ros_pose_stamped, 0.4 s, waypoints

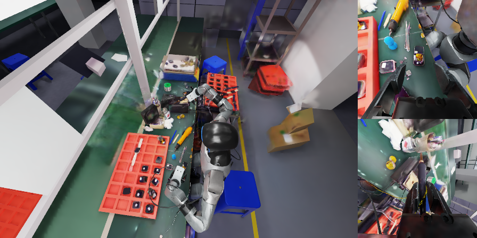R 182 -454 226, 67 -20 -72, 59 -44 68, 14. L 158 51 61, -22 -73 -65, -96 28 0, 56. Camera 141 293 974, 8 -58 -81, -99 -14 0
right_pose: {position: {x: 0.1817, y: -0.4538, z: 0.2261}, orientation: {x: 0.807, y: 0.456, z: 0.261, w: 0.272}}
right_gripper: {position: 0.0140}
left_pose: {position: {x: 0.1584, y: 0.0514, z: 0.0611}, orientation: {x: 0.544, y: -0.726, z: 0.251, w: 0.338}}
left_gripper: {position: 0.0562}

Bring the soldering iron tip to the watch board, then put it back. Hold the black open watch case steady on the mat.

right_pose: {position: {x: 0.1643, y: -0.4927, z: 0.2671}, orientation: {x: 0.824, y: 0.376, z: 0.267, w: 0.329}}
right_gripper: {position: 0.0000}
left_pose: {position: {x: 0.1585, y: 0.0514, z: 0.0611}, orientation: {x: 0.543, y: -0.727, z: 0.251, w: 0.338}}
left_gripper: {position: 0.0571}
